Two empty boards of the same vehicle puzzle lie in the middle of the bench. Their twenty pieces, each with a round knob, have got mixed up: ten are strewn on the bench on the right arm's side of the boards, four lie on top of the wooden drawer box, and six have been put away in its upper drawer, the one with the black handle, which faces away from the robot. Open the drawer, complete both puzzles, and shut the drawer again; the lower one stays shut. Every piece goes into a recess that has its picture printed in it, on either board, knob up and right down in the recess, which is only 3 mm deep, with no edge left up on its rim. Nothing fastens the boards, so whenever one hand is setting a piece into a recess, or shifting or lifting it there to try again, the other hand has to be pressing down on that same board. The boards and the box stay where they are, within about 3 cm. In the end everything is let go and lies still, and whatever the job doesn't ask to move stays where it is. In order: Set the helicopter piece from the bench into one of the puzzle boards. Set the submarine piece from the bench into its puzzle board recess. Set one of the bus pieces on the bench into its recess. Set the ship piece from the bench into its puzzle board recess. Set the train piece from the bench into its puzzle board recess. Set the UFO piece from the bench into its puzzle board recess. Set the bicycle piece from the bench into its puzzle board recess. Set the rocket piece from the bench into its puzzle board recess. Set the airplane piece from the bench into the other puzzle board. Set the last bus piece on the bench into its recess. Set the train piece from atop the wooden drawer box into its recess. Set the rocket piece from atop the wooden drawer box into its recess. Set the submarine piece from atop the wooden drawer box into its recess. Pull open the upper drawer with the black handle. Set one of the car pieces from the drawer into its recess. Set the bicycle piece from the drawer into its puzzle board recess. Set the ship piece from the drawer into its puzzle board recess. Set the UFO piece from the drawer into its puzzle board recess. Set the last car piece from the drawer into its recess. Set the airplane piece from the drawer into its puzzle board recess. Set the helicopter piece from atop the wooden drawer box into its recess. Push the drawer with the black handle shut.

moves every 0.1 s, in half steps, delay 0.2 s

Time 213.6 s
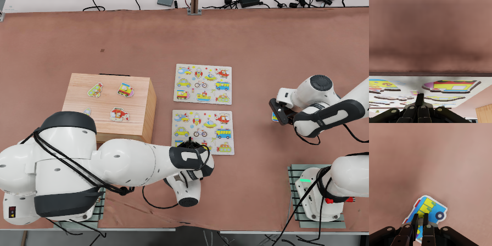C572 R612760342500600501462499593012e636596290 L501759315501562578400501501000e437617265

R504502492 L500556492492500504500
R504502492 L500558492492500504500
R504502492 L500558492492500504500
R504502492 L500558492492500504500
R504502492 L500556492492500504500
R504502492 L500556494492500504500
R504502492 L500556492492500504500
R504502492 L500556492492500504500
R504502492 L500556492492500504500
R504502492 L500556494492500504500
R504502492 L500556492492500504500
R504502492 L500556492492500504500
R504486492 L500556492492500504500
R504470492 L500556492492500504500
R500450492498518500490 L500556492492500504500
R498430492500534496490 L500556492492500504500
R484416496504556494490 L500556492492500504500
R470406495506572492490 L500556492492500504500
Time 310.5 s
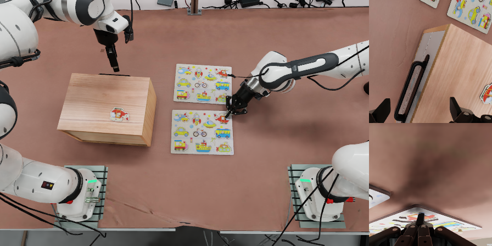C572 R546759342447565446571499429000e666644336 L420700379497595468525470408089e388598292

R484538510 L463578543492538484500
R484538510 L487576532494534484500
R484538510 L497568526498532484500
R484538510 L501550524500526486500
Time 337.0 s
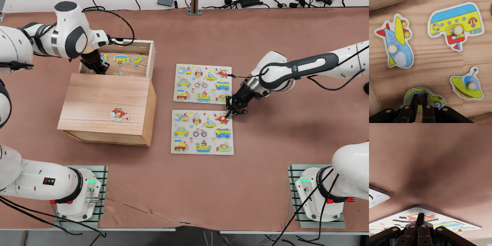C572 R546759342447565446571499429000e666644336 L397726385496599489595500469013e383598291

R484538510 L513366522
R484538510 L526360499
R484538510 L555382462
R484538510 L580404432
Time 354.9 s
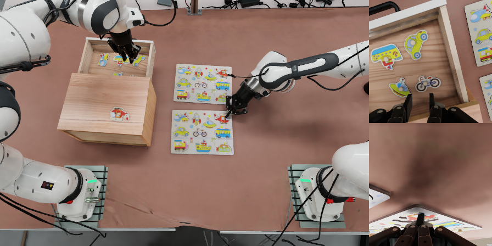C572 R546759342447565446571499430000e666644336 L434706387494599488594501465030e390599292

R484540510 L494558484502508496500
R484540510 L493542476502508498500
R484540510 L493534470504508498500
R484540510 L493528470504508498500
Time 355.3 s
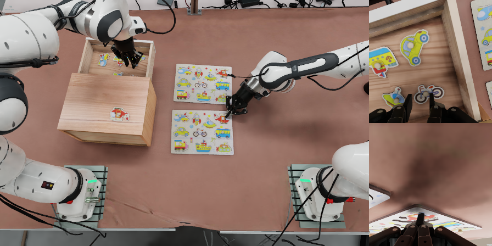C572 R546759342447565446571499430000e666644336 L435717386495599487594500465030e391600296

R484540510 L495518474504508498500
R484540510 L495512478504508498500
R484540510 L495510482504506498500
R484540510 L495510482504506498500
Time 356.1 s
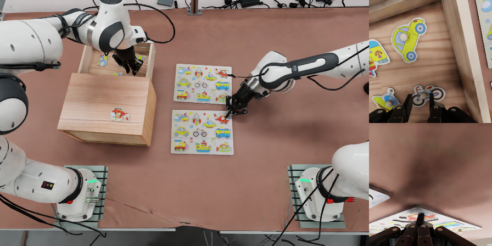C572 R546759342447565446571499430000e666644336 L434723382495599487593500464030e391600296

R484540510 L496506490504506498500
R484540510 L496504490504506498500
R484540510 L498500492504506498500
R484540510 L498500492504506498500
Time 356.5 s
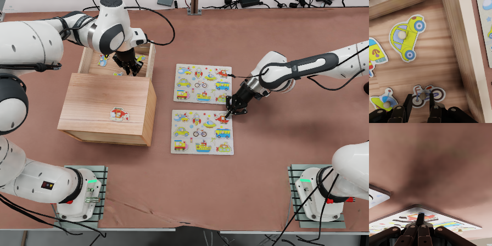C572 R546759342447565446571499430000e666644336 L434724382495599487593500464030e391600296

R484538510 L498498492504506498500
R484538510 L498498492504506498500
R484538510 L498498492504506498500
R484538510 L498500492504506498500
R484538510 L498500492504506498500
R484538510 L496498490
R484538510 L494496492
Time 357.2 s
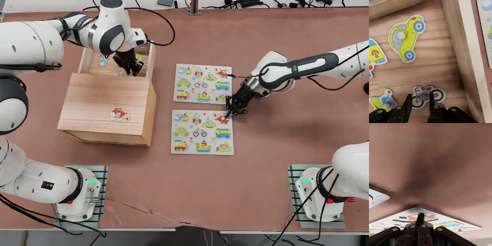C572 R546759342447565446571499430000e666644336 L434725382495599488593500463030e391600296

R484538510 L494494492
R484538510 L494494494
R484538510 L494494494
R484538510 L494494492
R484538510 L494494492
R484538510 L494494492
R484538510 L494494492
R484538510 L494494492
R484538510 L494494492
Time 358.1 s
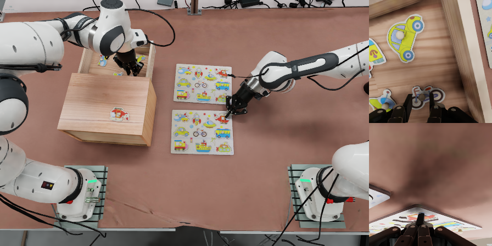C572 R546759342447565446571499430000e666644336 L434725382495599488593500463030e391600295

R484538510 L494492494
R484538510 L494492496
R484538510 L496494498
R484538510
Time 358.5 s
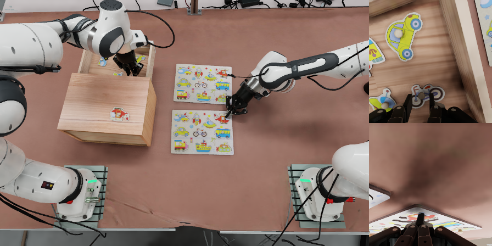C572 R546759342447565446571499430000e666644336 L434725381495599489592500461030e391600294

R484538510
R484538510 L498502504
R484538510
R484538510
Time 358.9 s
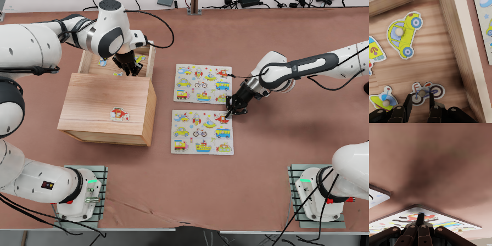C572 R546759342447565446571499430000e666644336 L434724380495599489592500461030e391599293

R484538510 L502508498
R484538510 L502514494
R484538510 L502520494
R484538510 L502522498
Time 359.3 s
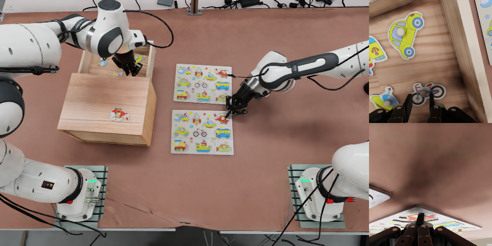C572 R546759342447565446571499430000e666644336 L433725380495599489592500461030e390599293

R484538510 L502520500
R484538510 L502520504
R484538510 L504520504
R484538510 L504520506
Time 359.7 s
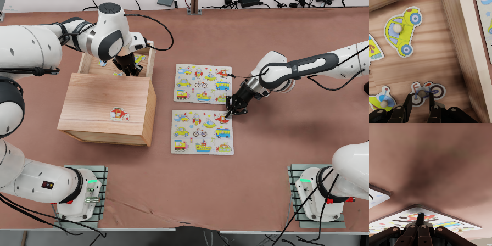C572 R546759342447565446571499430000e666644336 L433727379496599490592500461030e390599293

R484538510 L504520506
R484538510 L504520508
R484538510 L504520508
R484538510 L504520510
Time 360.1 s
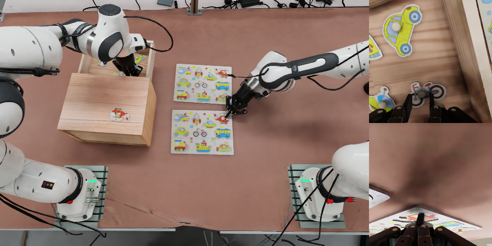C572 R546759342447565446571499430000e666644336 L433727379496599490592500461030e390599293

R484538510 L504518510
R484538510 L504518510
R484538510 L504516510
R484538510 L504516510
R484538510 L506516510
R484538510 L506516510
R484538510 L506516510
R484538510 L506516510
R484538510 L506516510
R484538510 L506514510
R484538510 L506510510
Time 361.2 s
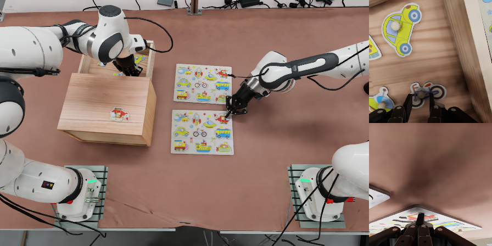C572 R546759342447565446571499430000e666644336 L433729379496599490592500461030e391600294

R484538510 L504504510
R484538510 L504500508
R484538510 L502500504
R484538510
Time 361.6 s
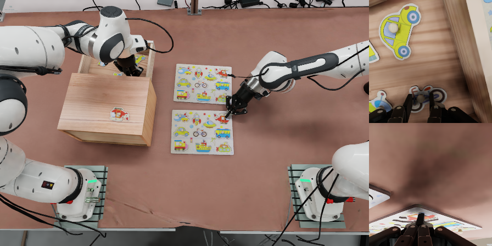C572 R546759342447565446571499430000e666644336 L434730380496599490592500461030e391600295

R484538510
R484538510
R484538510 L498500500498498502471
R484538510 L498500498498498502471
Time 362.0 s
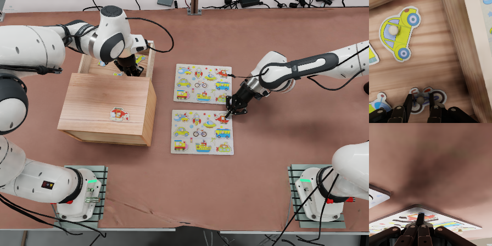C572 R546759342447565446571499430000e666644336 L434730380496599490592500461030e391600296

R484538510 L498500498498498502472
R484538510 L498502496498498502489
R484538510 L498502496498498502489
R484538510 L498502496498498502489
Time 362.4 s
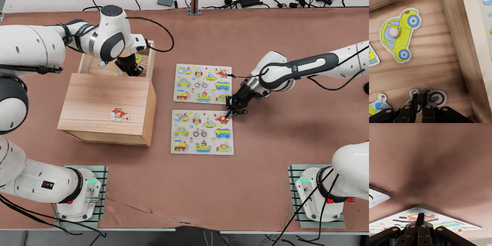C572 R546759342447565446571499430000e666644336 L434730380496599490592500461012e391601296

R484538510 L498502496
R484538510 L498502496
R484538510 L498502496
R484538510 L498502496
R484538510 L498502496
R484538510 L498502496
R484538510 L498502496
R484538510 L498502496
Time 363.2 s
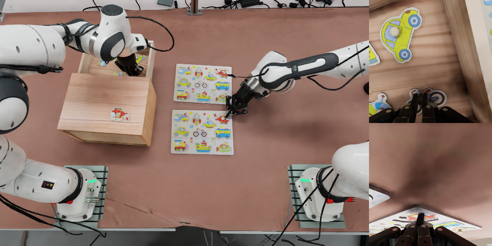C572 R546759342447565446571499430000e666644336 L434730380496599489592500462012e391601296

R484538510 L498502496
R484538510 L498502496
R484538510 L498502496
R484538510 L498502496
R484538510 L500486500
R484538510 L500470506
R484538510 L501448526
R484540510 L507426552
R484540510 L508392560
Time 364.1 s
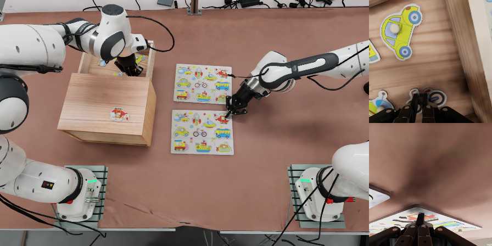C572 R546759342447565446571499430000e666644336 L433729380494599487592500461012e391601296

R484540510 L508370556
R484540510 L519360531504502496490
R484540510 L530356507504502494490
R484540510 L557380468504502494490
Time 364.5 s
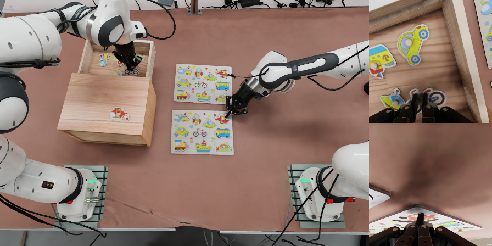C572 R546759342447565446571499430000e666644336 L434717386493599487593501463012e391601296

R484540510 L584404434504502494490
R484540510 L607436409504502492490
R484540510 L617458397502502492490
R484540510 L613472393502500492490
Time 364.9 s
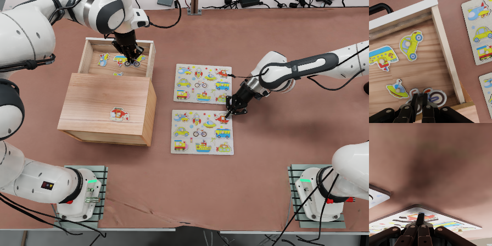C572 R546759342447565446571499430000e666644336 L442702382492599488592503462012e392599291

R484540510 L605478391502498492490
R484540510 L599478393502498492490
R484540510 L599478395502498490490
R484540510 L599476395502498490490
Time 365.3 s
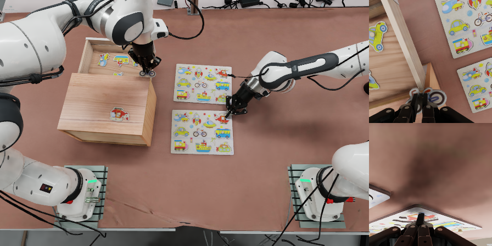C572 R546759342447565446571499430000e666644336 L460702368491599488592503461012e395598287

R484540510 L599476397504498490490
R484540510 L601478397504498490490
R484540510 L603482399504498490490
R484540510 L601500403504498490490
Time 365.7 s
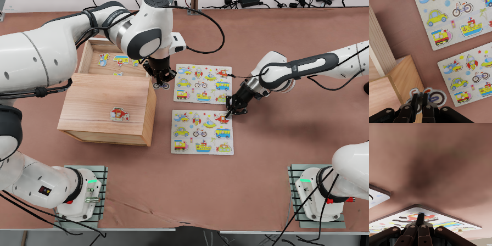C572 R546759342447565446571499430000e666644336 L474701354491599487592503461012e397597284

R484540510 L601518409502498488490
R484540510 L592548423502498488490
R484540510 L588574434500498490490
R484540510 L580596446500500490490
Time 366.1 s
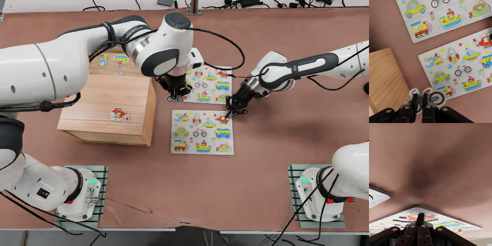C572 R546759342447565446571499430000e666644336 L488704340492599489592503462012e401598283

R484540510 L573610456500500492490
R484540510 L569614462500500492490
R484540510 L569612464502500494490
R484540510 L569608466502500494490
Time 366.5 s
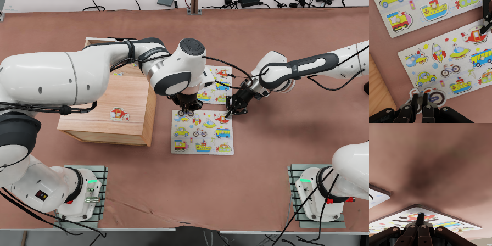C572 R546759342447565446571499430000e666644336 L498720331493599488592502462012e407602288

R484540510 L569606466502500492490
R484540510 L565594472502500492490
R484540510 L561586482502498492490
R484540510 L552570493502498492490
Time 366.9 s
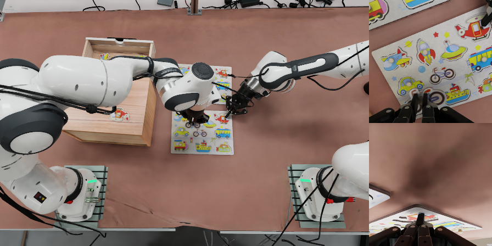C572 R546759342447565446571499430000e666644336 L505739324493599488592502462012e415609295

R484540510 L544560501502498492490
R484540510 L536544507504500492490
R484540510 L532532511504500492490
R484540510 L528518511504500492490
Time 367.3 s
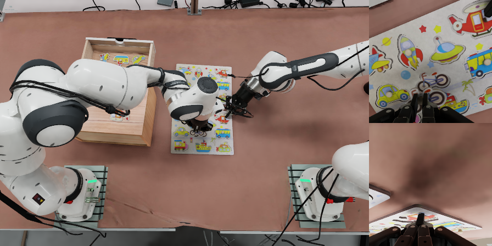C572 R546759342447565446571499430000e666644336 L509752322493599487592502462012e421616299

R484540510 L526508511504498492490
R484540510 L524500513504498492490
R484540510 L522494513504498492490
R484540510 L522490513504500492490
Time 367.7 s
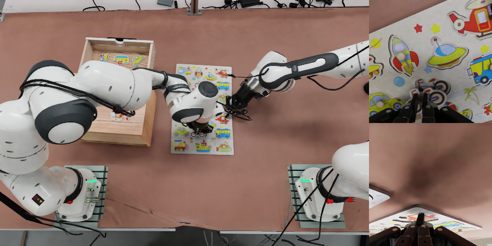C572 R546759342447565446571499430000e666644336 L509757322493599487592501462012e424619301

R484540510 L522488511504500492490
R484540510 L522486511504500492490
R484540510 L522486511504500492490
R484540510 L522486511504500494490
R484540510 L522486511504500494490
R484540510 L518486509504500494490
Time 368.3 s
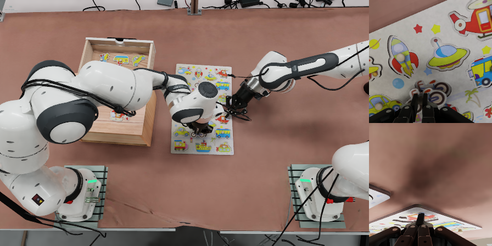C572 R546759342447565446571499430000e666644336 L510758322494599487592501462012e424619301

R484540510 L514488506
R484540510 L512490506
R484542510 L510490506
R484542510 L510490506
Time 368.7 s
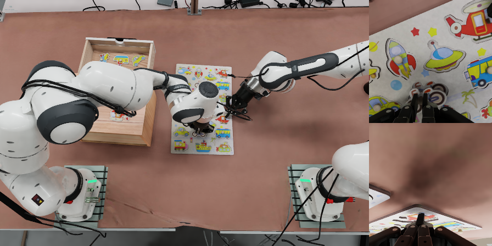C572 R546759342447565446571499430000e666644336 L511757322494599488592501462012e424619301

R484542510 L510490506
R484542510 L510490506
R484542510 L510490506
R484542510 L508490504
R484542510 L504490502
R484542510 L502492502
R484542510 L500492502
